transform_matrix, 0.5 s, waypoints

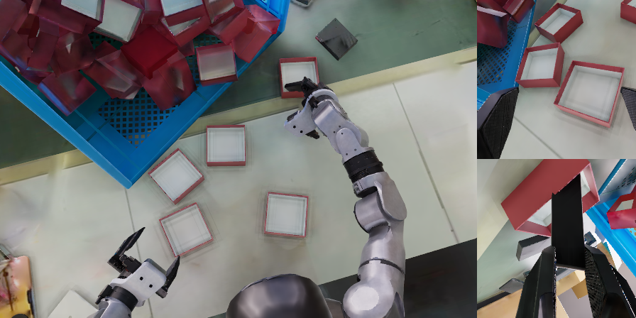R 463 -226 86, 75 -8 -66, 54 66 53, 18. L 203 158 139, 65 -59 -48, -76 -54 -37, 81. Camera 105 34 964, 26 -7 -96, -26 -96 0
right matrix: -0.391 0.535 0.749 0.463 0.746 0.661 -0.083 -0.226 -0.539 0.526 -0.658 0.086; gripper: 0.018
left matrix: 0.042 -0.758 0.651 0.203 -0.603 -0.539 -0.589 0.158 0.797 -0.367 -0.480 0.139; gripper: 0.081

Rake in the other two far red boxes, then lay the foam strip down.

right matrix: -0.472 0.580 0.664 0.393 0.831 0.545 0.115 -0.193 -0.295 0.606 -0.739 0.091; gripper: 0.000
left matrix: 0.042 -0.758 0.651 0.203 -0.603 -0.539 -0.589 0.158 0.797 -0.368 -0.480 0.139; gripper: 0.082
